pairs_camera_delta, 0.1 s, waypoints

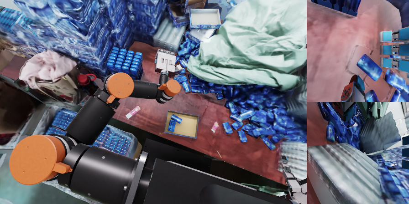R 666 263 746, 23 -52 82, -91 18 37, 141, tips -101 -34 149, -164 -200 127, -134 -219 125, -105 -237 123. L 87 -202 1039, -19 32 93, -37 -90 23, 55, tips -102 59 139, -108 130 141, -80 144 139, -49 152 132. Camera 939, 0 -33 -95

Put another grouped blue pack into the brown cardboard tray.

R: thumb thumb_x=+0 thumb_y=+0 thumb_z=+0 | L: position x=+2 y=-3 z=+3 rotation rx=-0.2 ry=+0.1 rz=+0.2 grip=-3 thumb thumb_x=+0 thumb_y=+2 thumb_z=-1 index index_x=+4 index_y=-6 index_z=-2 middle middle_x=+3 middle_y=-6 middle_z=-2 ring ring_x=+2 ring_y=-5 ring_z=-2
